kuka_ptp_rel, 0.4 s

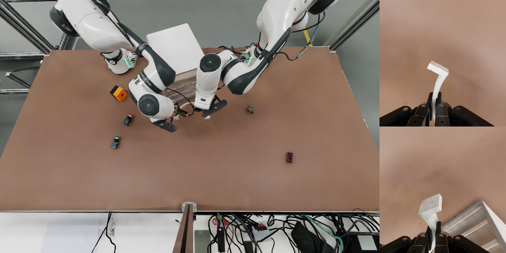R joints 25 37 16 -79 14 104 60, 472 -42 208, -38 19 -91, -43 -91 -1, 9. L joints -10 24 -38 -103 18 122 -84, 467 91 205, 0 0 -100, 48 -88 0, 8. Camera 829 30 938, -34 -2 -94, 0 100 -2

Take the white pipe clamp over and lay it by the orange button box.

R: PTP_REL {A1 0.17, A2 0.15, A3 -0.11, A4 0.29, A5 -0.21, A6 -0.13, A7 0.15}
R: GRIP(0.1)
L: PTP_REL {A1 -0.04, A2 -0.01, A3 0.01, A4 -0.05, A5 0.07, A6 0.01, A7 -0.06}
L: GRIP(32.2)
